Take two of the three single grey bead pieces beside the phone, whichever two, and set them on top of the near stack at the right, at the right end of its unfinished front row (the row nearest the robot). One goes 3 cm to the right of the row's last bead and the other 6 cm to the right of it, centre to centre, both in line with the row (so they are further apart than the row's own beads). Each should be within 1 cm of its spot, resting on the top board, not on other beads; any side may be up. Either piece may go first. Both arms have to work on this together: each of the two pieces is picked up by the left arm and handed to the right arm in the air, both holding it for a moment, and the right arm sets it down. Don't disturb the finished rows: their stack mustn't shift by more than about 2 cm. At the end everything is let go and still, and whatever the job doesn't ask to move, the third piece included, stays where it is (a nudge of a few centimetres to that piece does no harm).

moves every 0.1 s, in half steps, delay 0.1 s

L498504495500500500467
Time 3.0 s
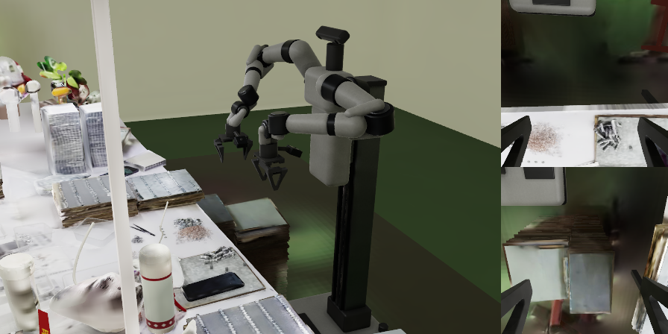C519 R483668745500600499407500464089e512580815 L515658660504600501539500408089e589592624

R496500500 L495506492500498500467
R496500500 L483516472500492500481
R496498500 L472522460502488501500
L461530439500464500500e489502502
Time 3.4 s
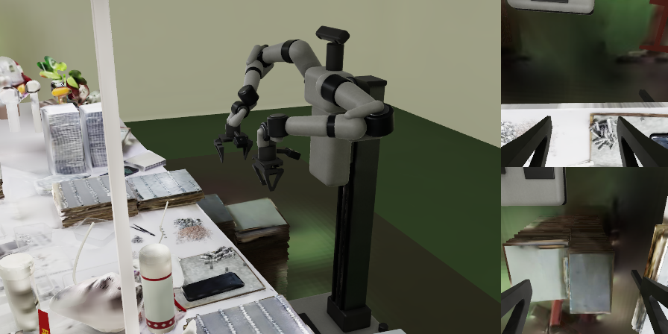C519 R483668745500600499407500464089e512580815 L513660655504600501542499409054e589593624

L454534428500444500500e489496502
L448524421499434504500
L444520426499434504500
L449524430499434502500
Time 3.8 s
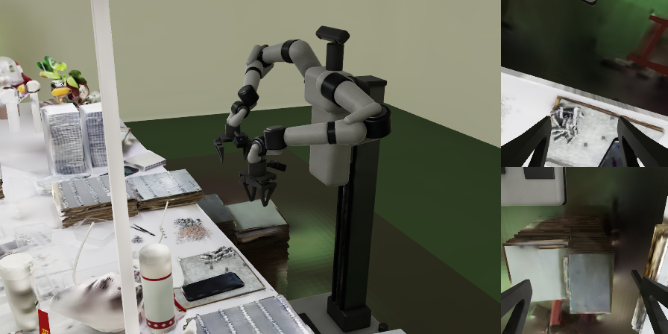C519 R483668745500600499407500464089e512580815 L505667640503600501574498432055e587595624

L453528431500432500500
L455530432500432500500
L456532430499432502500
L455534432500434500500e462534509
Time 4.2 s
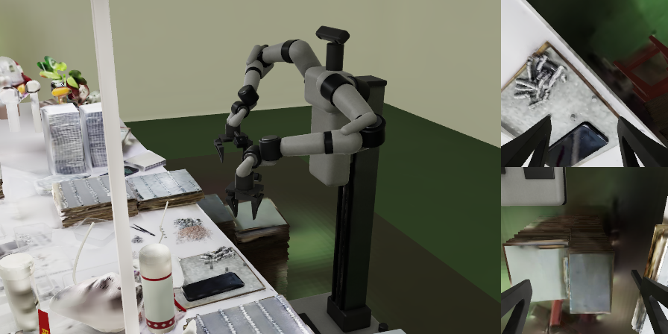C519 R483668745500600499407500464089e512580815 L495672624501600500597499476055e583602625

L456536435502434501500e453532512
L449536436499438502500
L443542436499442504500
L457550461501464503500
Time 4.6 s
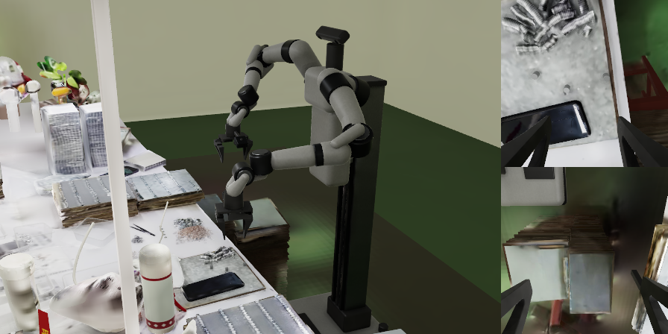C519 R483668745500600499407500464089e512580815 L487681607501600498597499523055e575610627

L470550483504484501500
L477536498503496503500e470508512
L484522503e481496506
L488508504
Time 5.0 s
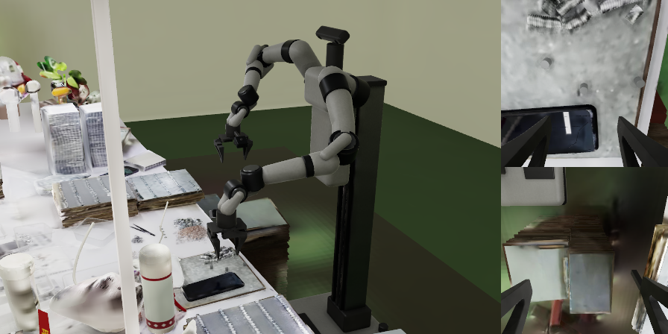C519 R483668745500600499407500464089e512580815 L483691602501600499594499535055e567616631

L492506504
L493504508
L495502509
L495502507
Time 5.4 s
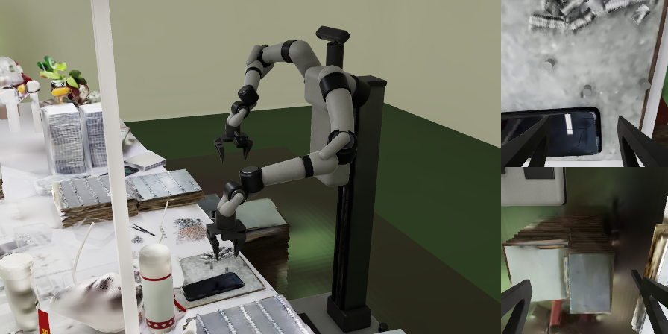C519 R483668745500600499407500464089e512580815 L483692602500600499594500535055e566616631

L495502507
L495500507
L495502507
L496500505
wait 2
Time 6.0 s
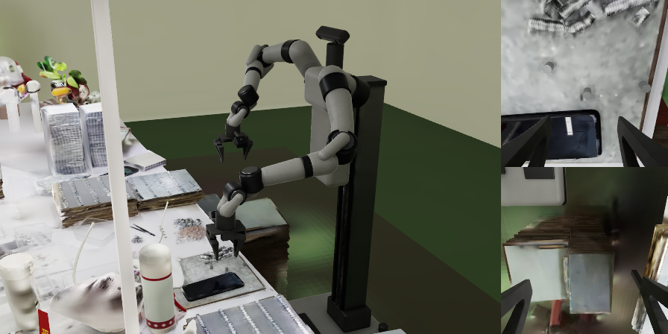C519 R483668745500600499407500464089e512580815 L482692602500600499594500535055e566616632

hold
hold
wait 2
L500508500500500500469
L501516503500500500469
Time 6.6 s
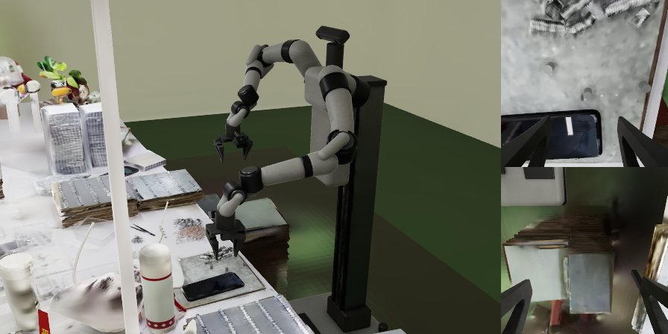C519 R483668745500600499407500464089e512580815 L482692602500600499594500535048e566616632

L504534506501500498483
L506550507
L508548507
L508538507
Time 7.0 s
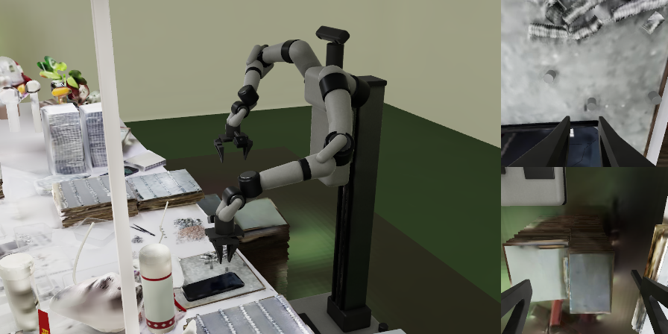C519 R483668745500600499407500464089e512580815 L481697603499600499594501535023e564618633

L506524502
L504516500
L504512500
L505510498
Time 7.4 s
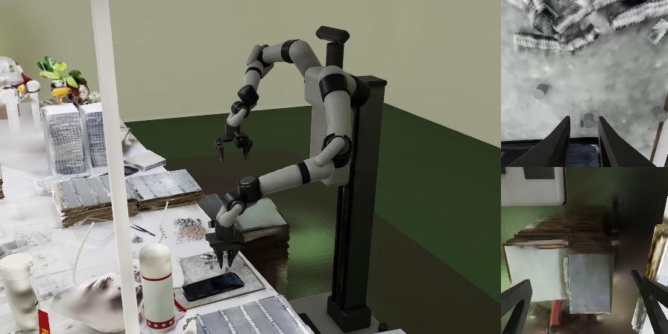C519 R483668745500600499407500464089e512580815 L482701604500600500594500535023e563620634

L507508498
L507506498
L505506498
L506506496
L504504500
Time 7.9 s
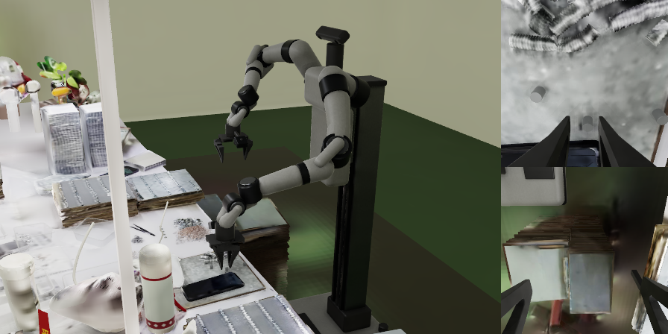C519 R483668745500600499407500464089e512580815 L482701604500600500594500535023e563620634

L503502499
hold
hold
hold
R500500500500500500460 L500500500499500502484
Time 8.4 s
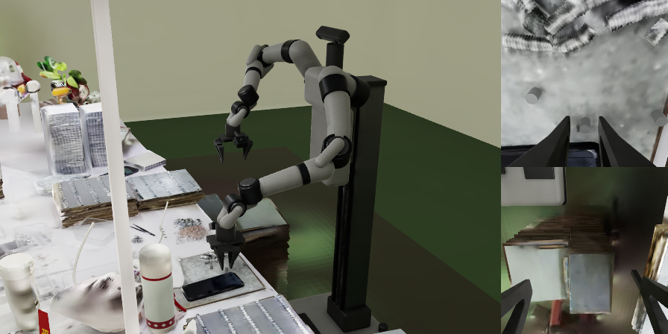C519 R483668745500600499407500464089e512580815 L482702604501600500594499535023e563620634

R500500500500500500460 L500500500499500502484
R500500500500500500460 L500500500500500500494
R500502500500500500479
R500500500500500500495
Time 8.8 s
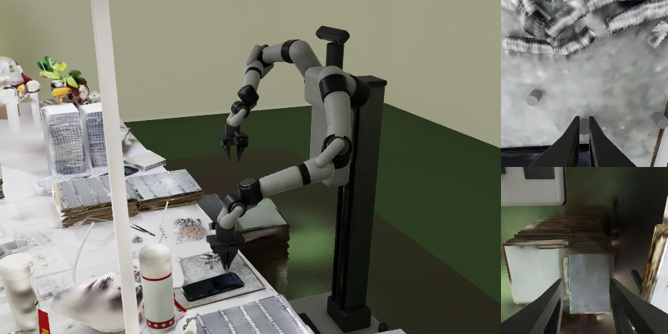C519 R483668745500600499407500464035e512580815 L482702604500600500594500534007e563620634

hold
hold
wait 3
R496500492 L500492500
R494502487 L500484500
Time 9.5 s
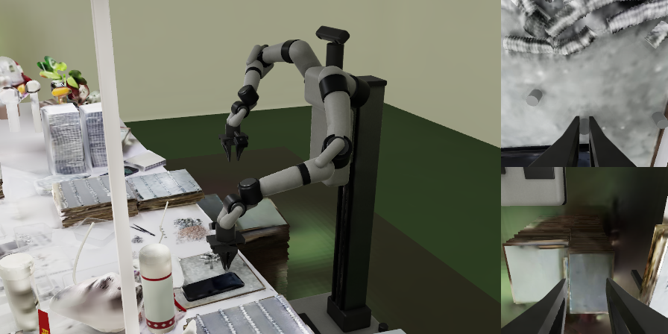C519 R483668745500600499407500464032e512580815 L482702604500600500594500534007e563620634

R480502467493500497500 L500460506502500501500
R471502451487500495500 L497442514506498500500
R462506430465500485500e481520489 L483428541526500510500
R459510414447498476500e488530498 L469422565547500517500
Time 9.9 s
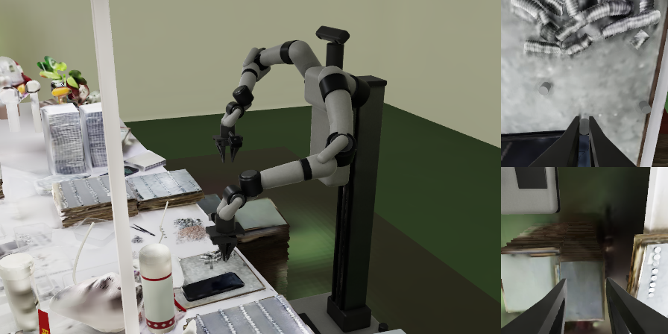C519 R478667736503599490407499464032e509583813 L481694607498600505594500535007e566618632

R441508425440502478500 L466432575558500522500
R448512427437502474500 L469454582563502521500
R458518429436500470500 L474474588567502521500
R457516426438500471500 L470480598569502521500e483526517
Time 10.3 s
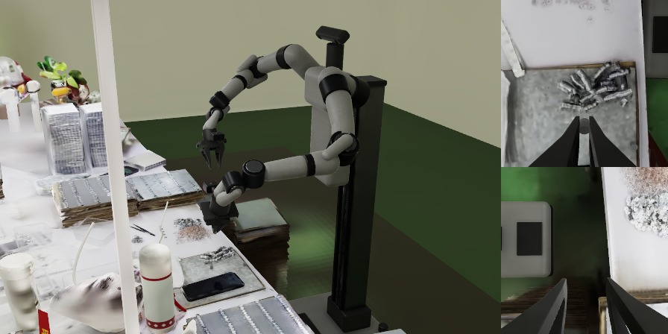C519 R465667720518584449407498464032e506593812 L473678622481588544593502536007e566618632

R458510423438500473500 L465480600568502523500e475528523
R463508416436498472500 L461476594564502522500
R468510413434498471500 L457472599566502524500
R470508408434498471500 L460480601568502523500
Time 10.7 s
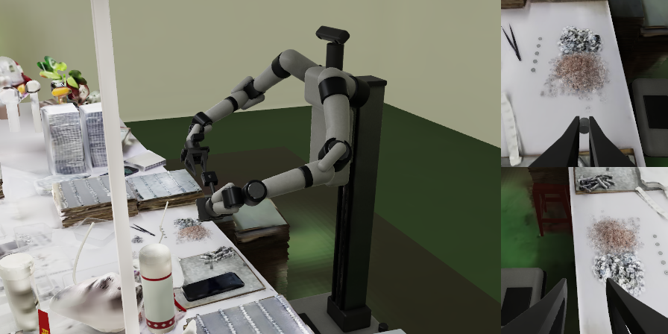C519 R454668705530549418406499465032e503613802 L465672640469554579593501536007e561625637

R483504396436498472500 L463490606568502523500
R491498386437498474500 L461490611566502523500
R509494395457496484500 L462488601545502517500e458522549
R521494410479498492500 L468492586524502509500e474508529
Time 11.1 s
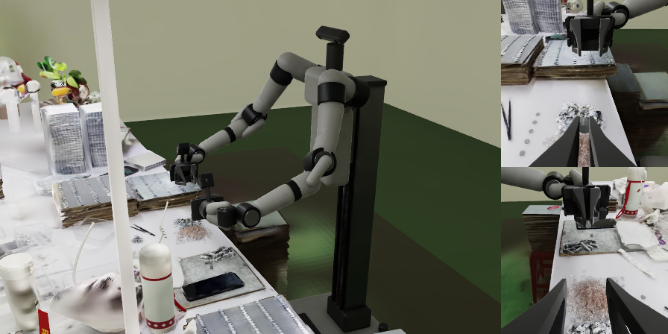C519 R448669687534506406406501466032e503633779 L458670660465509593594500535007e553635649

R520492441492498499500 L476492547509500503500
R508496467 L481488527
R504506484 L489494519
R504504489 L494498517
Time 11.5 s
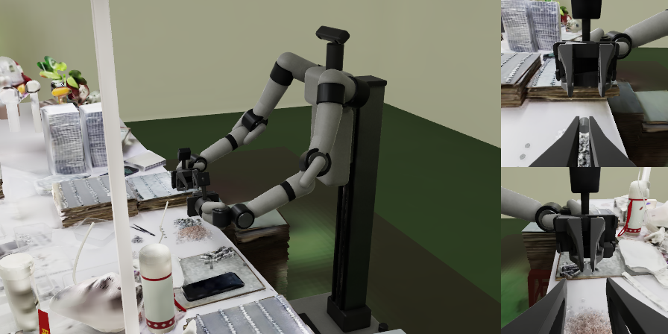C519 R451668677535499406406501465032e503635770 L454669669465501594594500535007e550636652

R503500491 L497498509
R501500496 L497500507e498492493
R503500497 L499500508e498492493
hold
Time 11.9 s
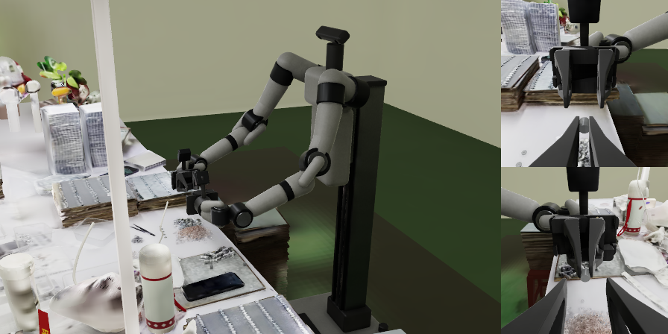C519 R451668676535499406406501465032e503635769 L453669672466500594594499534008e549636652

L498496493
R503500497 L497496497
hold
hold
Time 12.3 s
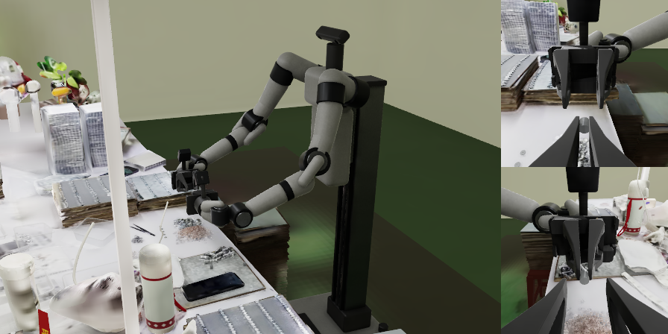C519 R451668676535499406406501465032e503635769 L453669671465500594594499535008e549635652

hold
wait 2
R502504494
R504508489
R504508482
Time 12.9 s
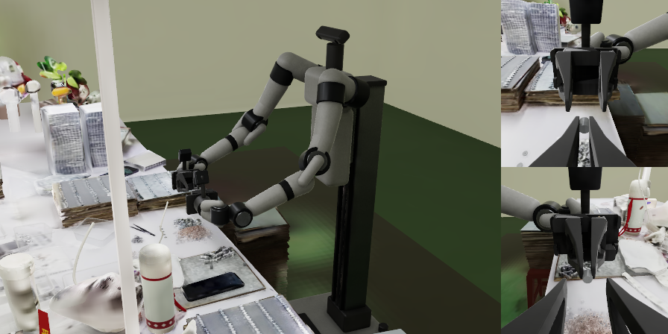C519 R452668675535499406406500465032e503635769 L453669671465500594594500535008e549635652

R505508481
R503504486
R499500491
R497500497
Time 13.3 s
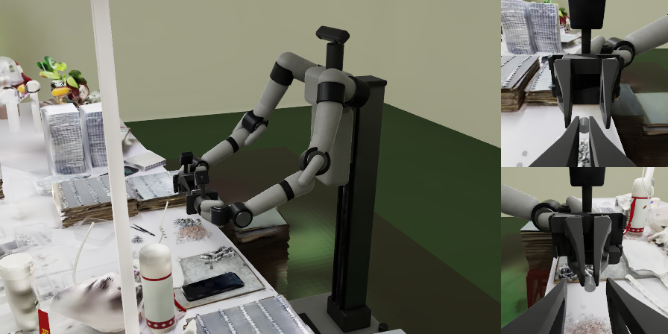C519 R454669672536499407407500464032e504636766 L453669671465500594594499535008e549635652

hold
hold
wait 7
R500500500500500500476
R500500500500500500476
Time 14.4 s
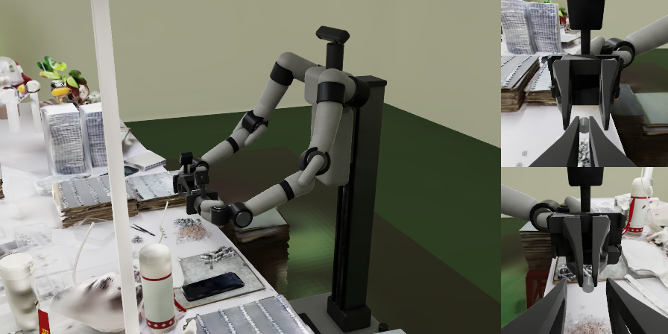C519 R453669671535499406406500465025e504636766 L453669671465500594594499535008e549635652

R500500500500500500489
hold
hold
hold
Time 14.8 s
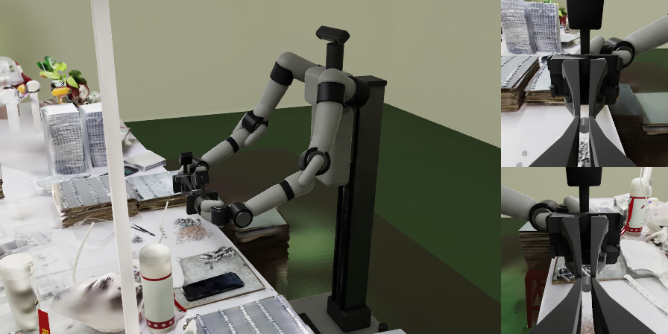C519 R453669671535499406406500465008e504636766 L453669671465500594594499535008e549635652

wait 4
L500500500500500500517
L500498500500500500517
L500498500500500500510
hold
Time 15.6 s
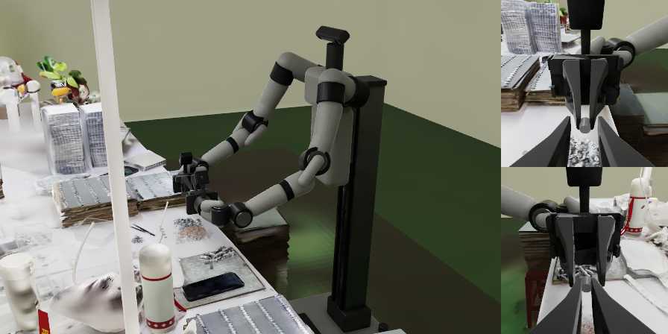C519 R453669671535499406406500465008e503636766 L453669671465500594594499535022e549635652

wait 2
R497500507 L503500493
R494498515 L505500487
R487496542502500501500 L514500463496500499500
R477494568506500502500 L520500441494500500500
R468498603527502508500 L526506412471498491500
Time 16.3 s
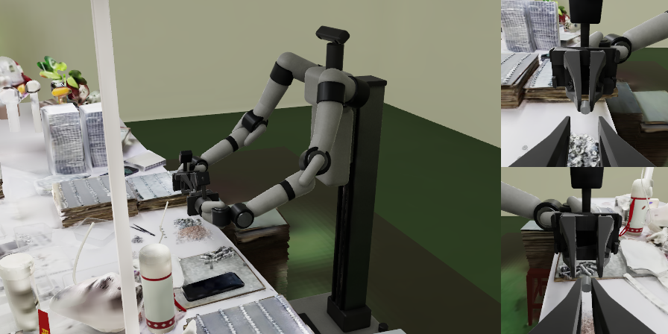C519 R452668676536500407407499464008e503634770 L455669668465502594594499535023e550633650

R466500626548502516500 L530512402449500481500
R460494637562502523500 L527510399436500478500e531420428
R459494634567504527500 L524508402434500477500e526412437
R466498630571502528500 L522510406432500477500
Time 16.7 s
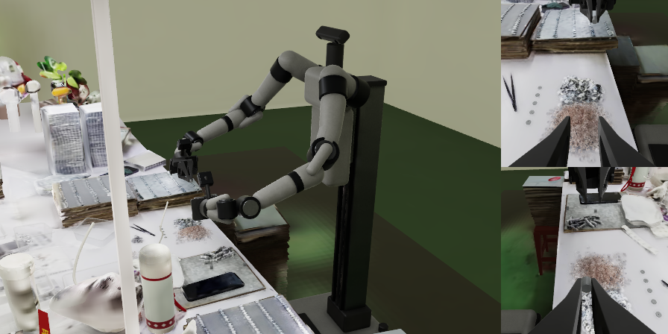C519 R446668699534535413407501464008e501623790 L460672649468538587594499535023e554623640

R471502630571502527500 L522512408432500477500
R470502632569502528500 L521516410434500477500
R469500629568502530500 L520518411434498477500
R472502628569502528500 L518522413434498477500
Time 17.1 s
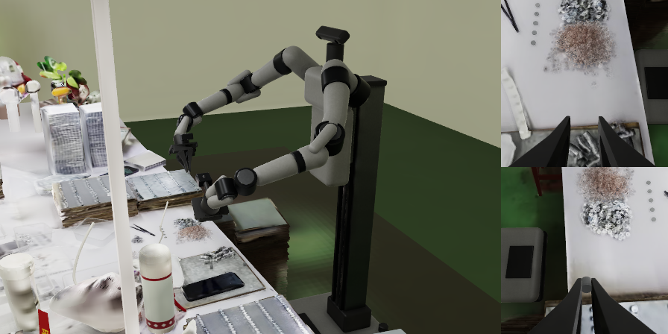C519 R442670724524578442407501464008e500603803 L465677631479579558594499535023e557609633

R475504625567502527500 L517524415436500478500
R476514628563502526500 L515534418437500479500
R478524628560500522500 L513544424438500477500
R486536600540502513500 L505554453461502485500
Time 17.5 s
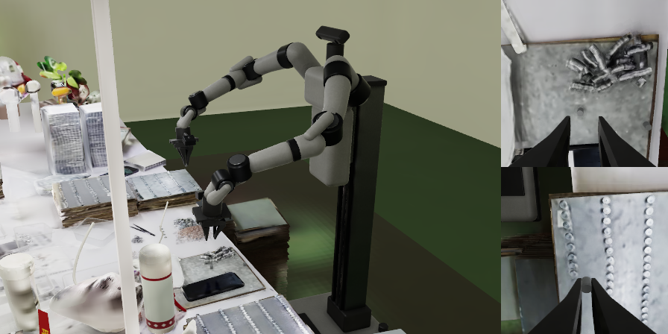C519 R437673750506599485407500464008e502591807 L471684612495599514593500536023e555603633

R491544569521502508500 L499558474481502493500
R494542538507502503500 L502548490493500497500
R503542520 L503540503
R505528504 L497526507
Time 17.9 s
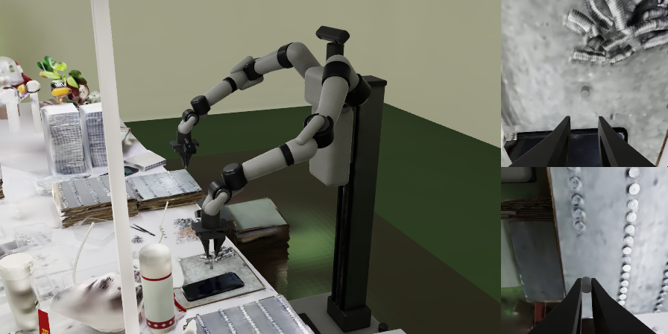C519 R435681762501600500406501466008e503591808 L472693606500600499594500535023e549606637

R501518496 L496516505
R498510499 L499510504
R499506502 L500508504
L501506503
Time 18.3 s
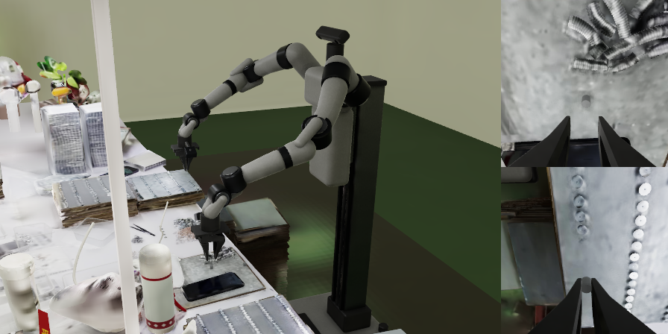C519 R435683762501600499406501465008e502593807 L471695606500600499594500535023e548607638

L501506503
L501506503
L501506503
L501504503
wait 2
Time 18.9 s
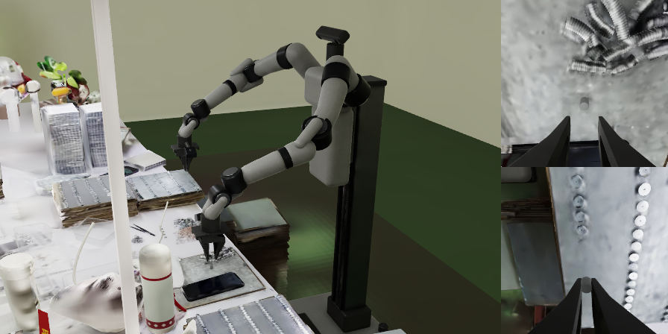C519 R435684762501600499406501465008e502593807 L471696606500600500594500535023e548608638

hold
R500508500 L499506502
R501514498 L499512504
R504526495 L499522502
R505534491 L501526503
R505532493 L501524503
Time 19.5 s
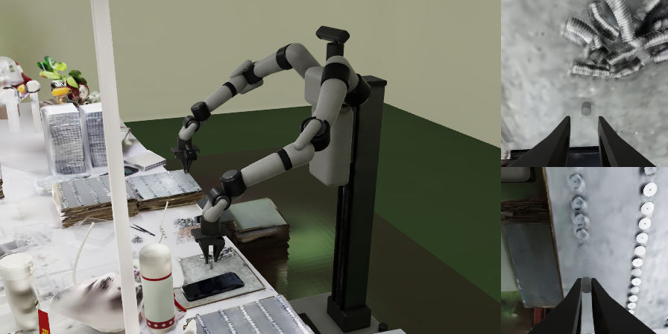C519 R435687762501600499406500465008e502595806 L471699606500600499594500535023e547609639

R502524494 L500518504
R499514497 L499510502
R501510498 L499506502
R499504497
